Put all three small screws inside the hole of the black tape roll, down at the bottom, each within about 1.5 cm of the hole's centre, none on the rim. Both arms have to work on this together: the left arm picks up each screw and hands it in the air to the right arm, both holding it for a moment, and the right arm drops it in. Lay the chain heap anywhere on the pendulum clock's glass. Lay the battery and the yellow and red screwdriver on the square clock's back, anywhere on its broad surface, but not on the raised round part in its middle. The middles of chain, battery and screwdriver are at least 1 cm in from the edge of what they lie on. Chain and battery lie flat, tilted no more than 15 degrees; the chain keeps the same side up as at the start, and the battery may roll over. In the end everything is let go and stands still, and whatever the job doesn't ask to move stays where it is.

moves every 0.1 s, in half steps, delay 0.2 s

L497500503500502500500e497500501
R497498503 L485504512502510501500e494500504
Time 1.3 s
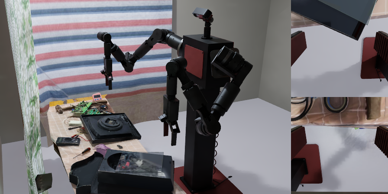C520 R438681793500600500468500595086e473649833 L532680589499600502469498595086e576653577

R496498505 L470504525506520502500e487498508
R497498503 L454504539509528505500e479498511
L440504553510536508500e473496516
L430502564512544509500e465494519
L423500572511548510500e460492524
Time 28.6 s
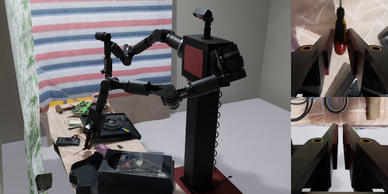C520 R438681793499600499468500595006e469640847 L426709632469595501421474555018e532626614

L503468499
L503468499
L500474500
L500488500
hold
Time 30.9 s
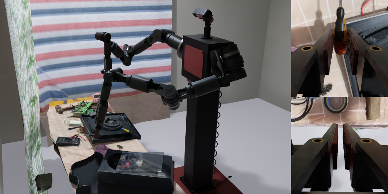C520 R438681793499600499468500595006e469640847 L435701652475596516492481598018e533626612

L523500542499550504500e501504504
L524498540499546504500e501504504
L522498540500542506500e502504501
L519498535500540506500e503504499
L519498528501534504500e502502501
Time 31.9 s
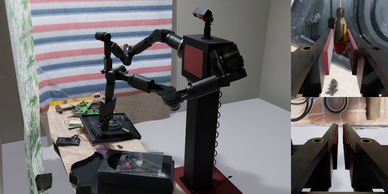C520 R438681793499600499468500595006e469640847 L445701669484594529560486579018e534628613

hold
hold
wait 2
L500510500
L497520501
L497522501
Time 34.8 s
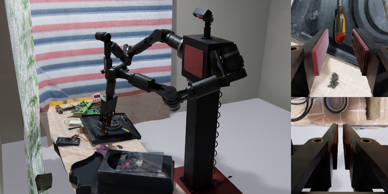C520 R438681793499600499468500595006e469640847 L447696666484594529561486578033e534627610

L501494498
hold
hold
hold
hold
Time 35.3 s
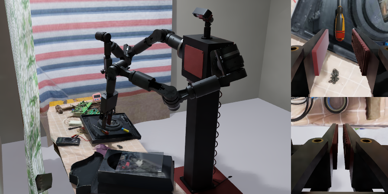C520 R438681793499600499468500595006e469640847 L448694665484595528562487577033e535629608

L523524483488508498500e506510496
L577574441463526495500e521532484
L617608411447540494500e536548472
L606590424456534493500e532542476
L552542463480516497500e517520489
L510510491
hold
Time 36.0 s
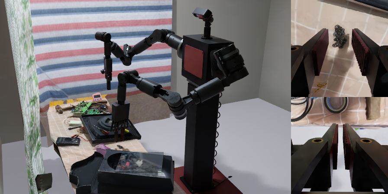C520 R438681793499600499468500595006e469640847 L467711651492600502578505563033e539634605

hold
hold
L501512498e501504503
L504536495e508514501
L505544493e511516500
L504524495e504508501
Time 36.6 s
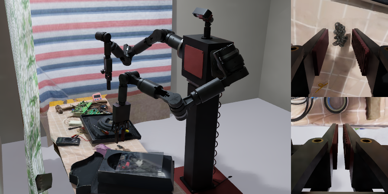C520 R438681793499600499468500595006e469640847 L467713651491600502578506562033e540635604

L503506499
hold
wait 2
L499508502e500502506
L501522504e502506507
L502526505e504508508
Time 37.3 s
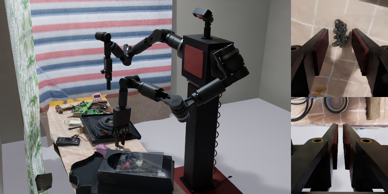C520 R438681793499600499468500595006e469640847 L467717650491600502578506562033e541637604

L502516501e501504504
hold
hold
hold
hold
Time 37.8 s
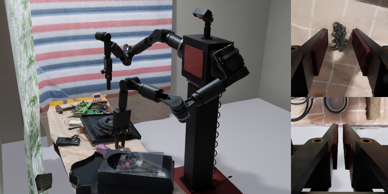C520 R438681793499600499468500595006e469640847 L467719650491600502578506562034e542638605

hold
L500502500500498500496
L502500501
L502502501500498500495
L500502500500500500505
L500502500501500498505
hold
L500502500500498500505
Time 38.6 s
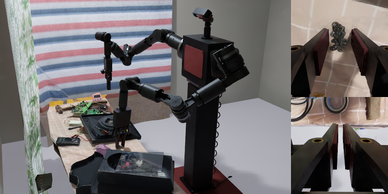C520 R438681793499600499468500595006e469640847 L467719651491600502578506562030e542638605

L502504501500500500505
hold
L504506499
L503500499500500500505
hold
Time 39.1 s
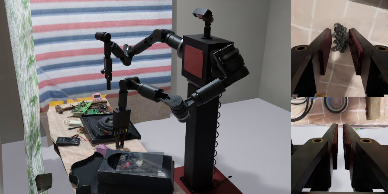C520 R438681793499600499468500595006e469640847 L466719651491600502578506562024e541637605

L503502499
L503498499
L503492499
L502482501
L500474500
L498474499
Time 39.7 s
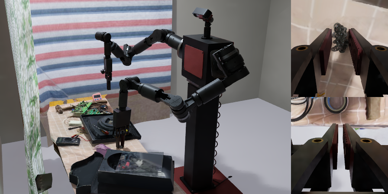C520 R438681793499600499468500595006e469640847 L468718651492600502578506562023e541637605

L498484499
L500494500
hold
hold
hold
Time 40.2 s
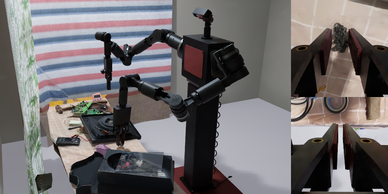C520 R438681793499600499468500595006e469640847 L467715651491600502578506562023e541636603

L502496488500502500500e501498492
L511484457501510498500e510496465
L526468418501522498500e525494432
L539454382498528499500e539490405
L550442361496532499500e552482391
L557438359496534501500e558476393
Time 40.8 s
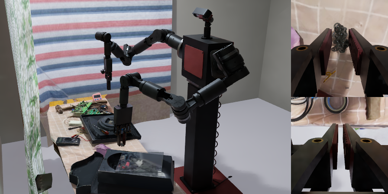C520 R438681793499600499468500595006e469640847 L472708636492600503587505549023e546634592

L558440374495532502500e560476405
L553448396493526502500e553476425
L535466434496516501500e533482455
L514486473e513492481
L502498494
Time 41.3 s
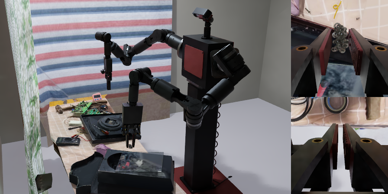C520 R438681793499600499468500595006e469640847 L485695608492600500597507524023e557630572

hold
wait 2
L511494476498506499500e512494485
L530482424498520499500e542482456
L545470389496530501500e564472434
L542472401496522501500e558472445
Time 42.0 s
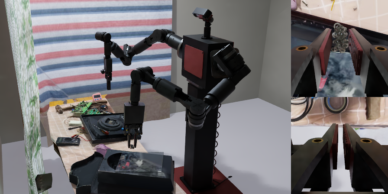C520 R438681793499600499468500595006e469640847 L488693602493600501599507515023e561628568

L521486452498508499500e529486474
L505496487
hold
hold
hold
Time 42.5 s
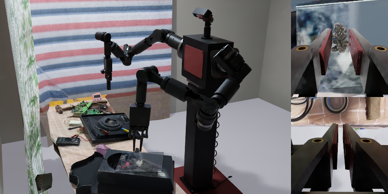C520 R438681793499600499468500595006e469640847 L493689589493600499600508505023e569624560

L500510500
L501522498
L501526498
L500524500
L500518500
L501514498
L501510498
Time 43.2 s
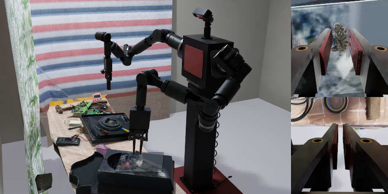C520 R438681793499600499468500595006e469640847 L493694589492600499600508505023e570626560

L500508500
L500506500500500500514
L500502500500500500513
L500500500500500500511
hold
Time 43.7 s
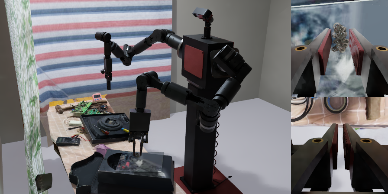C520 R438681793499600499468500595006e469640847 L493696589492600499600508505031e571626560

hold
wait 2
L500488500
L503476499
L500474500
L500474500500500500495
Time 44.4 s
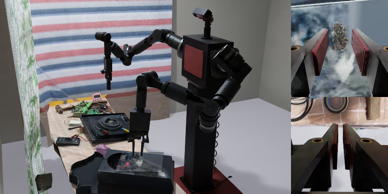C520 R438681793499600499468500595006e469640847 L494694589493600499600507505032e570626560

L502472501500500500495
L502470501500500500495
L500470500500500500490
L500482500499500502490
L499494502499500502490
